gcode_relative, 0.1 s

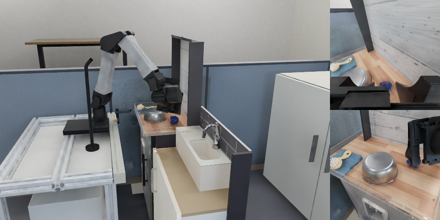R 345 -69 59, 57 71 -41, 77 -63 -2, 64. Camera 60 -1279 486, 19 93 -32, 98 -20 0

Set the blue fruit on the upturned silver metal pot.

G91 G1 X1.5 Y0.6 Z-7.1 A0.3 B-0.1 C0.8 S68.1
